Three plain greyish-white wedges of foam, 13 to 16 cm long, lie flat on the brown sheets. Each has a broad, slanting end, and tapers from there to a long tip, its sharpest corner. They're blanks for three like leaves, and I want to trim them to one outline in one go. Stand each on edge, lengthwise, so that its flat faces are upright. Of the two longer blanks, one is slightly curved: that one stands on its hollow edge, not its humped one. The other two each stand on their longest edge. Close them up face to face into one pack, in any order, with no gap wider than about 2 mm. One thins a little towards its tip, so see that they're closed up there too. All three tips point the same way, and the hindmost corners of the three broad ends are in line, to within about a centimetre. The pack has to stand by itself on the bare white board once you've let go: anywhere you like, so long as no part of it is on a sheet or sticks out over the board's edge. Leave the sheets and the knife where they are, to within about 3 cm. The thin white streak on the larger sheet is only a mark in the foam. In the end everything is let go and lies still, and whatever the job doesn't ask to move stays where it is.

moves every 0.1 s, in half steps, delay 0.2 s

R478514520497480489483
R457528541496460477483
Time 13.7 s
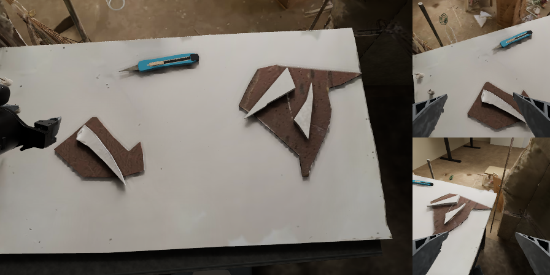C576 R599661279470557577593499537078e599595163 L424667299513585552596501474079e379577206

R444530554498452474491
R442532553495452475500
R442532553495450475500
R442530553495450475500
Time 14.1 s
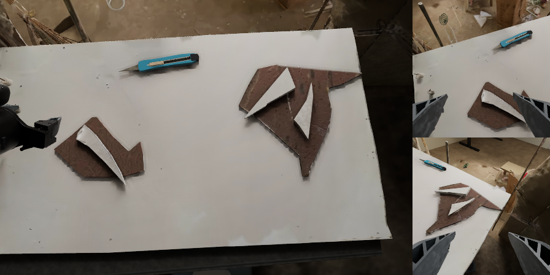C576 R590667287460565564576485563062e608594176 L424667299513585552596501474079e379577206

R444530554496450473500
R442532553496450473500
R442532553495450475500
R443532551494450474500
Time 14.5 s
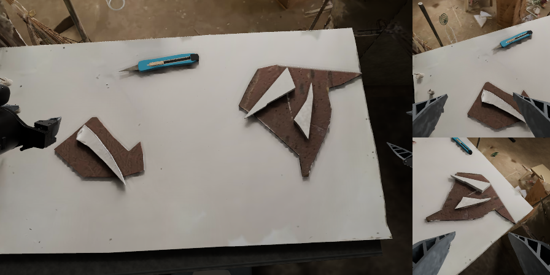C576 R580674297454576547547475585062e617592198 L424667299513585552596501474079e379577206

R445532552495450472500
R442532553496450473500
R441534550496450473500
R442534548495450472500
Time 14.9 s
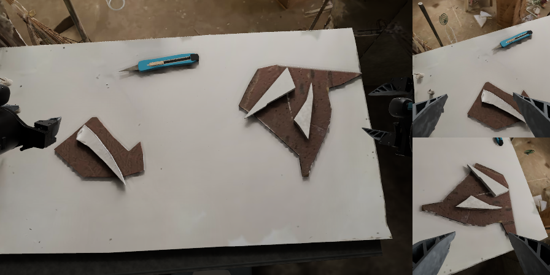C576 R570681308457586528510473596062e617588224 L424667299513585552596501474079e379577206

R442534548495450472500
R441536550496452473500
R442536548494452474500
R442536548494450474500
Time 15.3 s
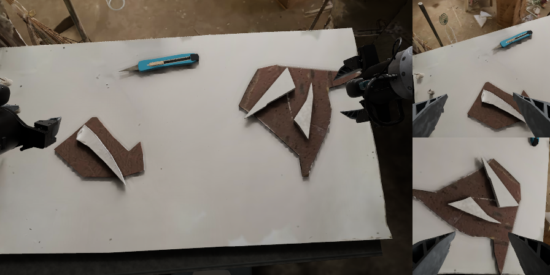C576 R559687317468594513472478593062e607586249 L424667299513585552596501474079e379577206

R443536551496450473500
R442536548495452472500
R442536548495452472500
R439536549496450473500
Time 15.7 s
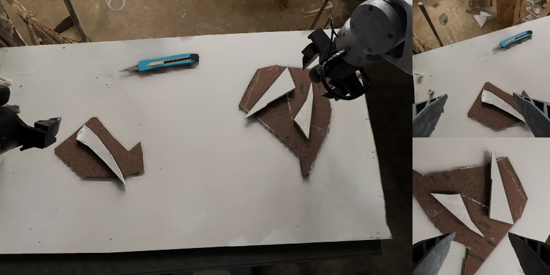C576 R550694327485599500439491578062e589588269 L424667299513585552596501474079e379577206

R460522528497470485500
R478510506500492496500
hold
hold
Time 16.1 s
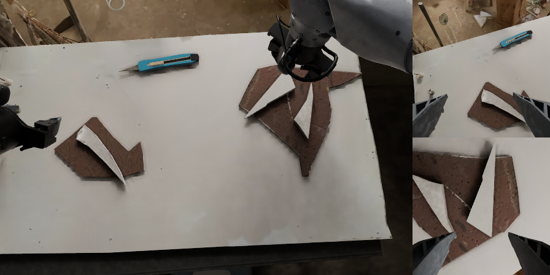C576 R542699334497600497423500563062e573592278 L424667299513585552596501474079e379577206

hold
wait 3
R499510497
R498522495
R498546487498502499500
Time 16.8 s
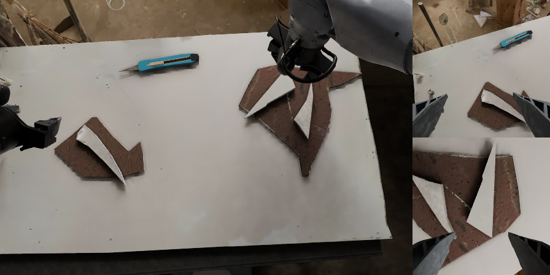C576 R542699333497600497423499564062e573593278 L424667299513585552596501474079e379577206

R494562485
R493560487
R496548491
R496528495
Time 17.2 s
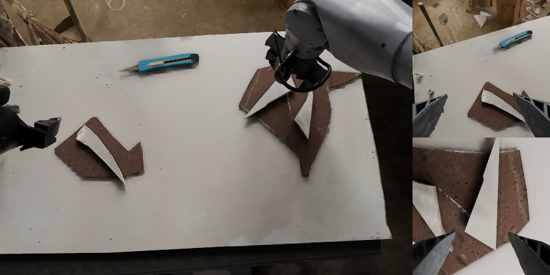C576 R542709332497600497424500565062e571598278 L424667299513585552596501474079e379577206

R497516496
R496508500
R498504499
hold
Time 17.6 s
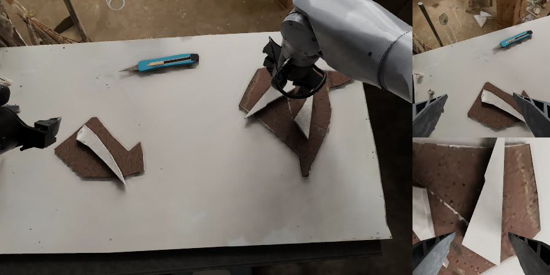C576 R542713331497600497424500565062e569601278 L424667299513585552596501474079e379577206

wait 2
R498500499500500500494
R498500499500500500494
R498500499500500500488
R500500500500500500488
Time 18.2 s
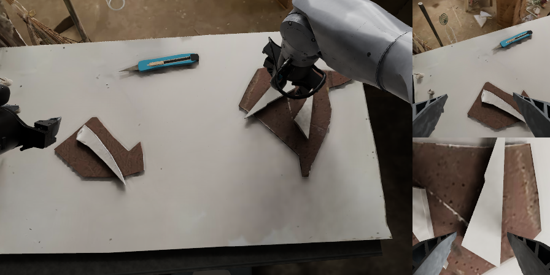C576 R541713331497600496423500564056e569601278 L424667299513585552596501474079e379577206

R500500500500500500488
R500500500500500500488
R500500500500500500488
R500500500500500500488
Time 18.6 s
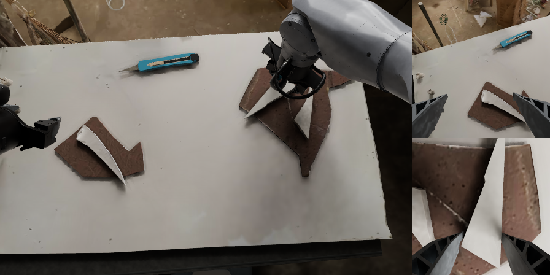C576 R541713331497600496423500564040e569601278 L424667299513585552596501474079e379577206

R500500500500500500494
R500500500500500500494
R500500500500500500494
R500500500500500500504
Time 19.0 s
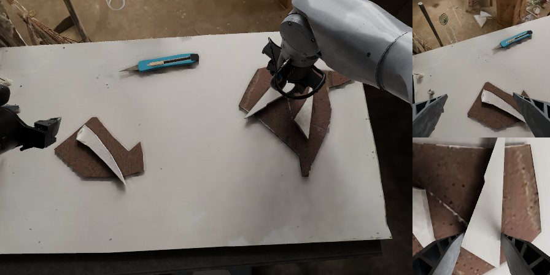C576 R541713331497600496423500564040e569601278 L424667299513585552596501474079e379577206

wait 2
R500484500 L514502503496504495460
R500470500 L529504505489508492460
R493452501498510504500 L535502510490508490465
R484442496496518507500 L536500513490508490484
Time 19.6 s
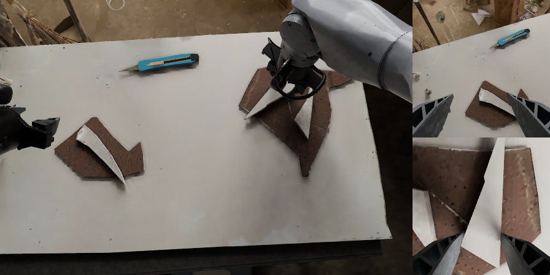C576 R541711330498600496423501564040e570599278 L426668299517587547596497471045e379579208

R469452490493532512500 L535502510488508489495
R458470482489544517500 L536502513490508490500
R454482475486548517500 L535502510490508490500
R454486472483548518500 L538502509491508488500
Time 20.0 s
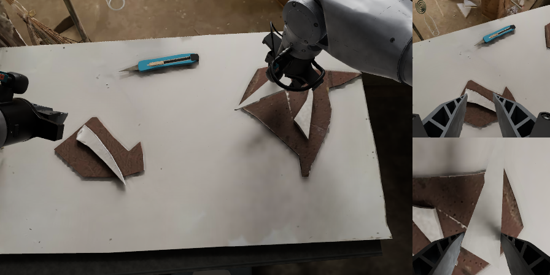C576 R535702328488599492440499580040e575596277 L433669300526589538593487466030e379586213

R454486472483548518500 L535502510490508490500
R455486473486548517500 L535502510488508489500
R454486472485548519500 L536500513490508490500
R454484471485548519500 L535502510490508490500
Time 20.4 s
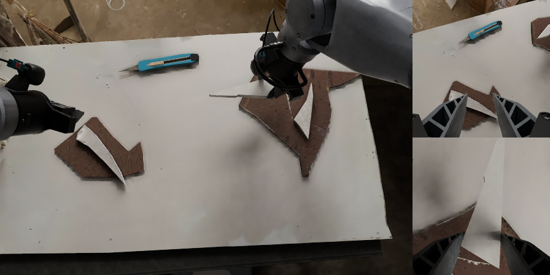C576 R525699323472595488472503596040e579597275 L441670301535590528590477462030e379593219

R454486471486550517500 L538502509489510487500
R454486471483548518500 L535502510488508489500
R454486471483548518500 L534502512490508490500
R454486471485548519500 L535502510490508490500
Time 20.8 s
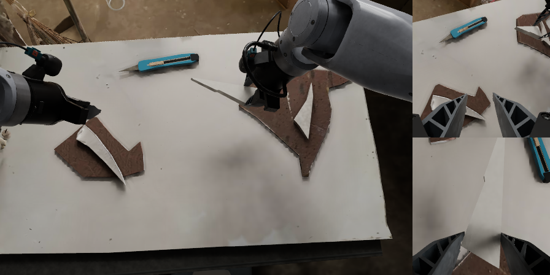C576 R515696317455589492508513599040e586600270 L448671303543589517585467459030e381598226

R455486466485548519500 L531502510489508492500
R456486467483548518500 L533500511489508492500
R454486468483548518500 L533500511489508492500
R454488468483548518500 L534502509489510492500
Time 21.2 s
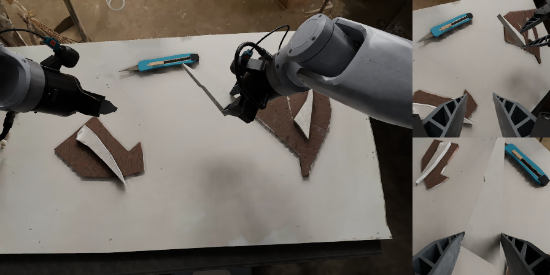C576 R505692312443582502540526588040e593606263 L455672304550586507580457458030e384598235

R454488464482546520500 L533504511489510492500
R455486466482548520500 L531504510489508492500
R455486466483548518500 L532504508489508492500
R453486465485546519500 L532504508489508492500
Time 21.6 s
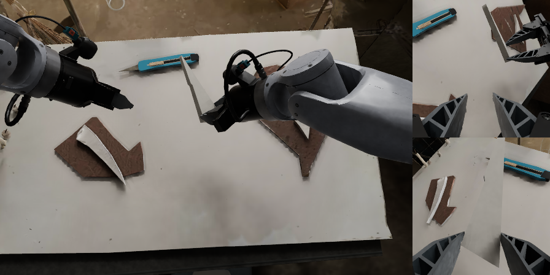C576 R495689308435575516565542564040e597613256 L462672305557582495573447457030e388596245

R450486466485546519500 L532504508489508492500
R450488466483546518500 L532504508489510492500
R447486464483546518500 L532506508489510492500
R445484463485544519500 L534506509489508492500
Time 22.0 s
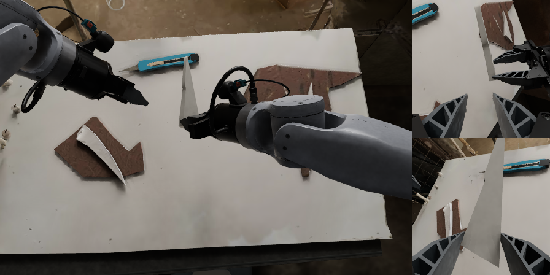C576 R487687303435569533576556532040e597620252 L469673306562577484566438458030e393596253

R454486468489532517500 L519504506493504496500
R466492475491522513500 L505502503e513474518
R483496489494510506500 Le506474510
R490498493 L495500502
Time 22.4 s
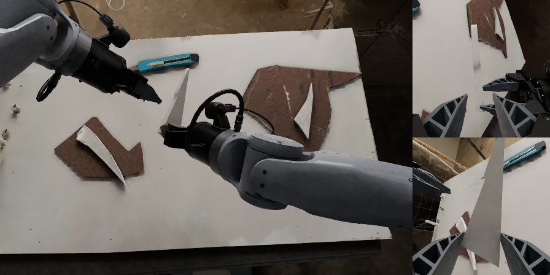C576 R479684298439565545575566507040e593627250 L474674307565573478562433459030e397595259

R497496501
R497496501
hold
R497496501
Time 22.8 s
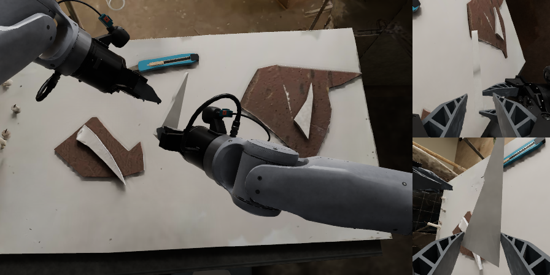C576 R478684297438565544574567506040e592628250 L473674307564574478562434459030e398593260

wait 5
L505508498
L509516496499498502500
L515530490496496503500
L522536485496494500500e513494514
L522534485e517488518
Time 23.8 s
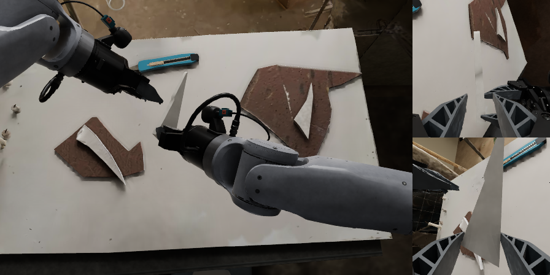C576 R478684297438565544574567506040e592628250 L475676307564574479564434460030e399593261

L514530487
L515518494
L511514492
L505510496e509492509
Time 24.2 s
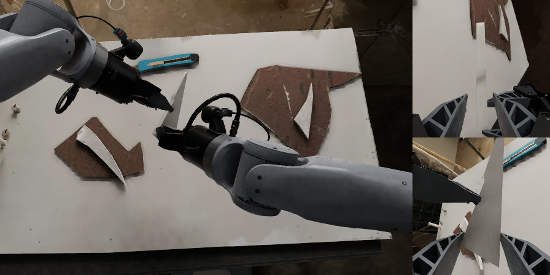C576 R478684297438565544574567506040e592628250 L479682305564574479564433462030e401593264

L502506496e507490508
hold
hold
hold
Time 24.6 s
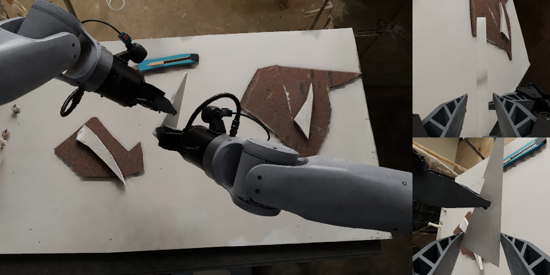C576 R478684297438565544574567506040e592628250 L480683304564574479564434462030e403592265

L500498500500500500492
L500500500499500502492
L501500498499500502484
L500500500500500500485
L498500499500500500488
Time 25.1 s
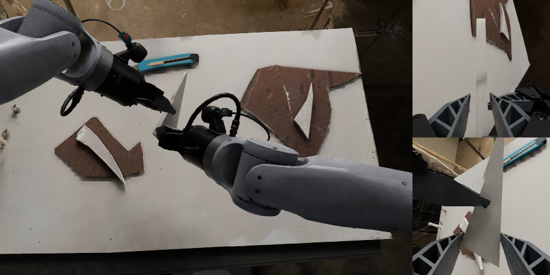C576 R478684297438565544574567506040e592628250 L480683304564574479565434462017e403592265

L498502499500500500491
L498502499500500500491
L498502499500500500495
L498502499500500500495
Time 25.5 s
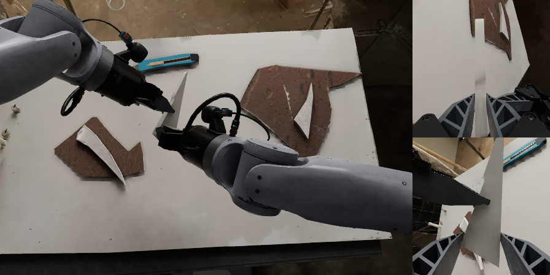C576 R478684297438565544574567506040e592628250 L480683304564574479564433462012e403592265

L498502499500500500495
hold
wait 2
R501500498500500500517
R501500498500500500517
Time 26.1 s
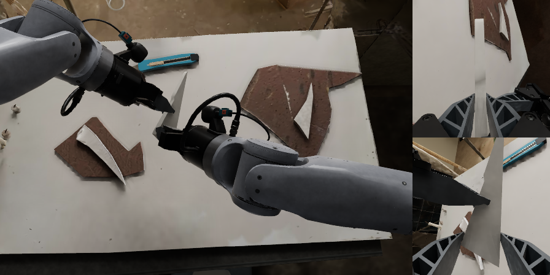C576 R478684297438565544574567506040e593628250 L480683304564574479564433462012e403592265

R513490493500500500510
R526480487 Le509482509
R554484488498504492500 L500502500501502503490e514478512
R578490495495504484500 L499500502503506506490
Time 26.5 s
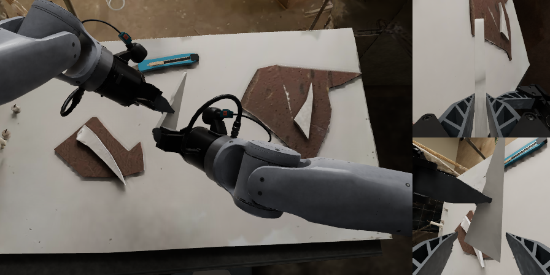C576 R479682296438565544574567506056e595626248 L480683304565573479564433463012e403591265

R598508512493506476500 L500504504509520509490
R613524527492508468500 L498510504512534516490
R617532532491510466500 L502510505516540520490
R616532533491510466500 L502512505518542521490e561464538
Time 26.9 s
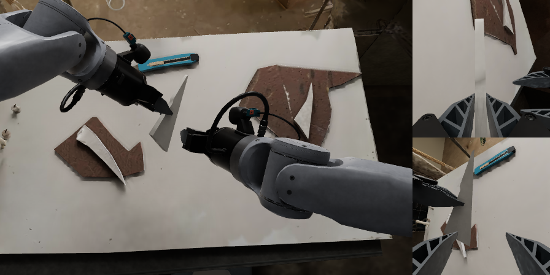C576 R497683296451577541584554500056e602619246 L478685304555579475563440450012e408588269

R614534533490508467500 L502512505517544523490e569460537
R615534531490510467500 L494514506518546526490
R618534530490510465500 L501512507517546523490
R616534529490508465500 L500514504517544523490
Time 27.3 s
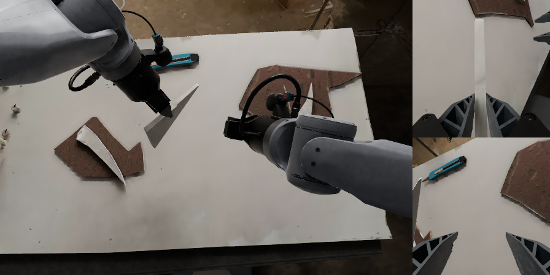C576 R520690302473589537594532492056e606613245 L477689305532591472551459425012e420582276

R614534530490508467500 L500514504517544523490
R610534528490510467500 L500514504517546523490
R584524521493508476500 L501514503517546523490e569474515
R554516513495504484500 L501514503517546523490e569474510
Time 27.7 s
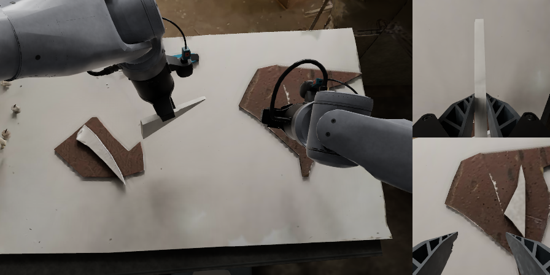C576 R543697307498595531599507485056e606610245 L476692306507597478529477407012e431578280

R527508505498502492500 L495514504518546526490
R508504502 L498514504517546523490
L499514502515544522490
L498514504517544523490
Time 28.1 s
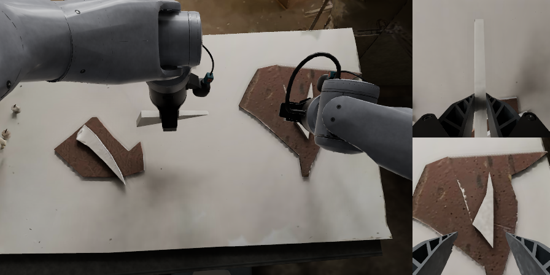C576 R550699309505596529599500483056e606610246 L475696308485599492500492400012e444575281

L499510502513534518490
L501506498507522513490
L499502502503510506490
Le515492497
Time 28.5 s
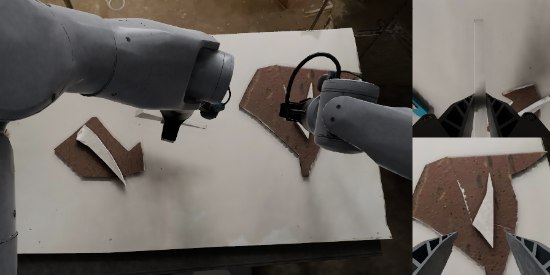C576 R550699309505596529599500483056e606610246 L475698308472596506476499403012e452574282

Le510492499
L500496504
hold
hold
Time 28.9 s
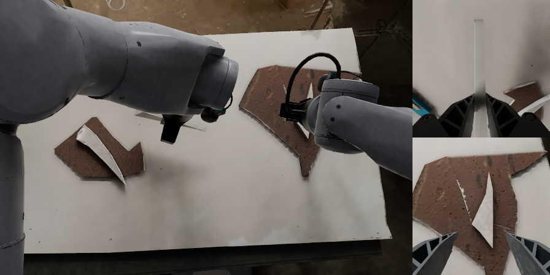C576 R550699309505596529598500483056e606610246 L475699308471596506475499403012e455574281

R501512503 L500506500
R502524505 L502514501
R502546508 L500534500
R503560511 L501548498
R503558506 L500552496
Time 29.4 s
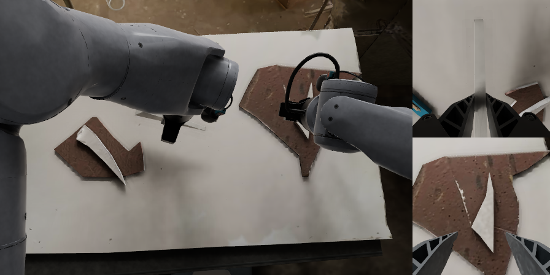C576 R550704311505595529599500483056e605611247 L475702309471596507475500403012e455577282

R502548505 L502550496
R501530503 L501538498500502500490
R500518500 L500526496
R500508500 L501514498e514508499
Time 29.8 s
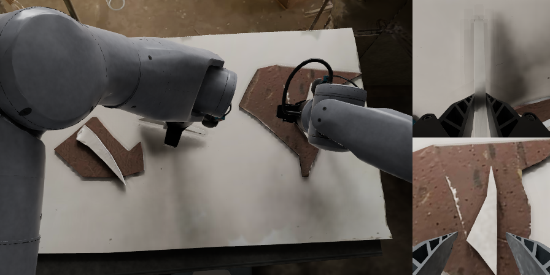C576 R551713312505596529599500483056e602615249 L475711309471596507475500403012e457584282

R501504498 L501508498e514502499
hold
hold
hold
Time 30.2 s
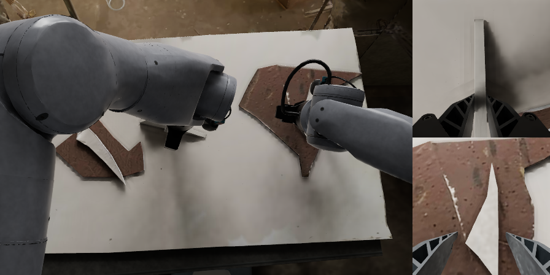C576 R551714312505596529599500483056e601615250 L475713308471596507474499403012e459585282

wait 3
R500500500500500500494 L499502502500500500514
R500500500500500500494 L499502502500500500507
R500500500500500500488
R500500500500500500488
R500500500500500500488
